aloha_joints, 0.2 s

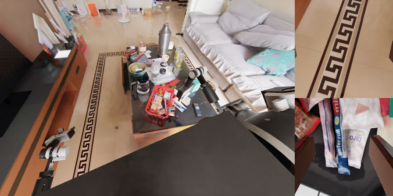R joints 122 -60 -100 -88 34 114 -9, 498 -511 113, 1 -1 -100, 30 -95 1, 42. L joints -79 -89 103 -102 15 47 -20, 616 470 32, 72 1 -69, 3 -100 1, 74. Torso joints 402. Base. Head -23 54. Camera 133 -27 864, 53 -22 -82, -38 -93 1
[-1.384, -1.547, 1.800, -1.778, 0.267, 0.812, -0.355, 1.00, 2.122, -1.043, -1.741, -1.535, 0.591, 1.995, -0.165, 0.56, 0.402, 0.000, 0.000, 0.000, -0.400, 0.949]

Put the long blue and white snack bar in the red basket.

[-1.384, -1.547, 1.800, -1.778, 0.267, 0.812, -0.355, 1.00, 2.078, -1.030, -1.746, -1.540, 0.599, 1.949, -0.193, 0.48, 0.402, 0.000, 0.000, 0.001, -0.398, 0.948]
